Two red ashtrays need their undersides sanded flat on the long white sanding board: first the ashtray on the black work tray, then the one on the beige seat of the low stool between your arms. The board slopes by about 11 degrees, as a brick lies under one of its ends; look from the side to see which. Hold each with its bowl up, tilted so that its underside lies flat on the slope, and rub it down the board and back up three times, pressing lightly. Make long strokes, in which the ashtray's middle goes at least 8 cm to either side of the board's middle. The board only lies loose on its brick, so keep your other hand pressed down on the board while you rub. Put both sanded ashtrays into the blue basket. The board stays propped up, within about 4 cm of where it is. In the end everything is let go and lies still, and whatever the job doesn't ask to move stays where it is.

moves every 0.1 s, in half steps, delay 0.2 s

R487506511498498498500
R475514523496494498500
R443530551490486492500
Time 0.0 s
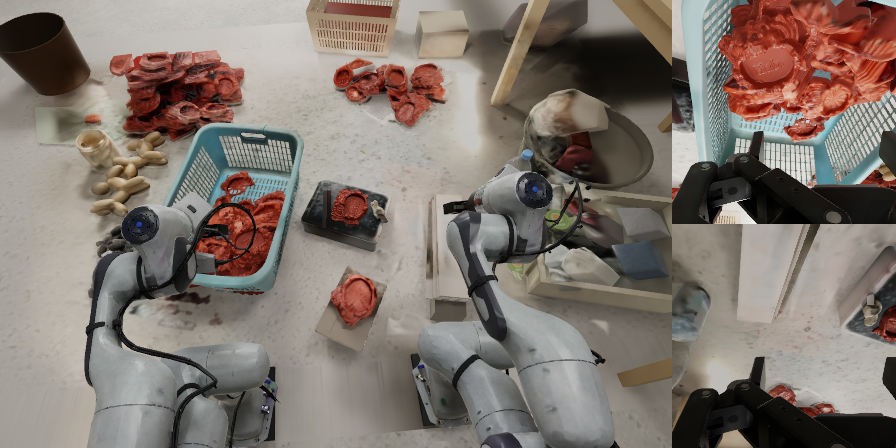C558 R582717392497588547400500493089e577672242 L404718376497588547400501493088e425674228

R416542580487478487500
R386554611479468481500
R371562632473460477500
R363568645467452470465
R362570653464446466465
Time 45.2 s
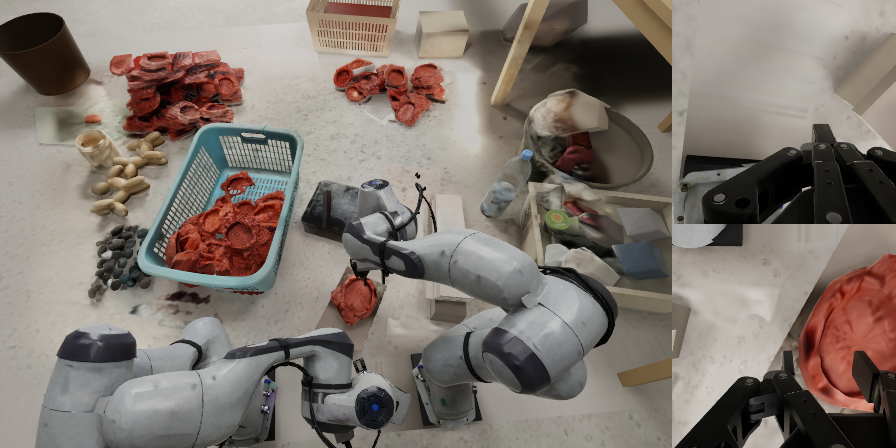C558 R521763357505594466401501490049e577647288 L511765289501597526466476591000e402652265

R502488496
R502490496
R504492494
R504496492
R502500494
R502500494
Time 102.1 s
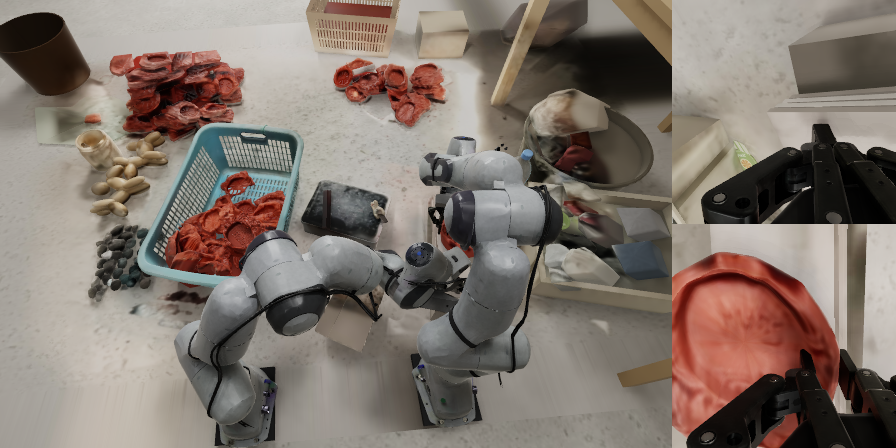C558 R587791415496589456401503517023e578660348 L589783359551586506419546535000e469668320

R481498435500500508490 L492524492
R481498437500500508490 L492524492
R481498437500500508490 L492524492
R481498437500500506490 L492524492
R481498435500500506490 L492524492
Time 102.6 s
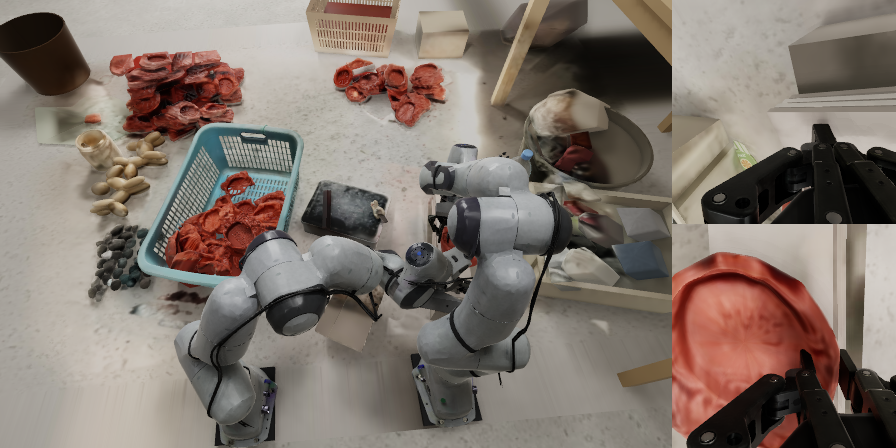C558 R585789405495589456401503517023e577655340 L589783359551586506419546535000e469668320

R481498435500500506490 L492524492
R483498435500500506490 L492524492
R485498435 L492524492
R487500441 L492524492
R488500449 L492524492
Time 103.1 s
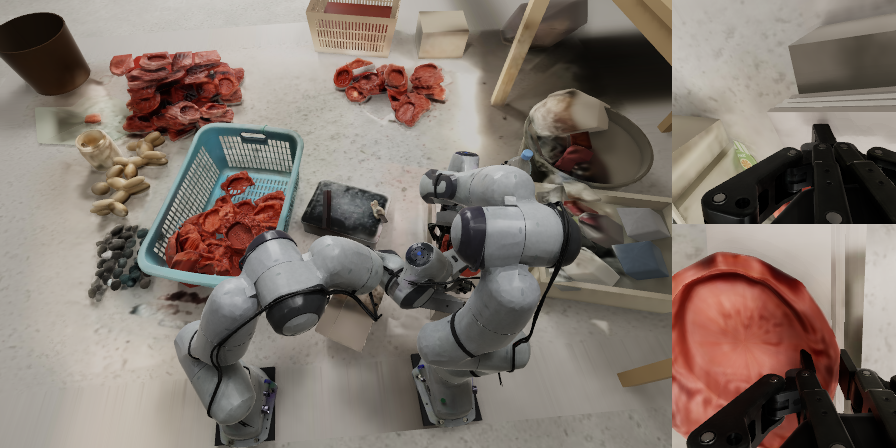C558 R584787395494590456401502517023e577652332 L589783359551586506419546535000e469668320

R490504463 L492524492
R491506476 L492524492
R493508486 L492524492
R494508490 L492524492
R494510492 L492524492
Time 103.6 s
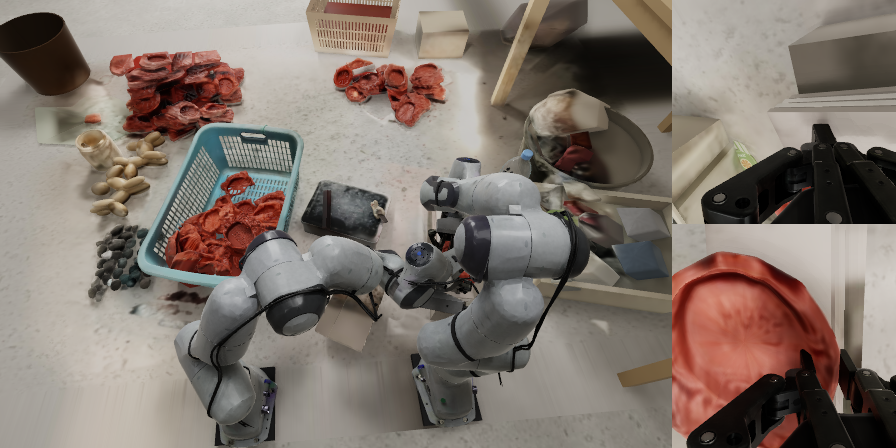C558 R583786389494590456401502517023e576649326 L589783359551586506419546535000e468668320

R494510492 L492524492
R494510492 L492524492
R494510492 L492524492
R494510492 L492524492
R494510492 L492524492
R494510492 L492524492
R494510492 L492524492
R494510492 L492524492
R494510492 L492524492
R494510492 L492524492
R494494500 L488508493
R496478510 L482494497
R488438531500490504490 L458456500
R483400553500480506490 L434420503
R446376573504462506490 L382404492502510510500
R412366584506448506490 L337394478507518514500
R374384578508434504490 L298406458513528523500
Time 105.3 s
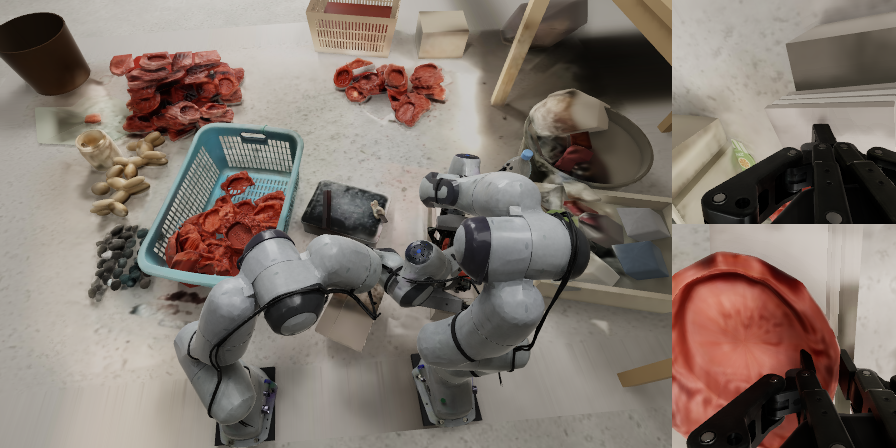C558 R581781392495590456401500511023e576649325 L587781360550586505418546535000e466666319

R353404567510426502490 L276424445517532527500
R347422559510416502490 L269440433521536531500
R351430557510410500490 L271448429524540533500
R353430557510404502490 L280456413526544535500
R355430563512400503490 L291460402528546535500
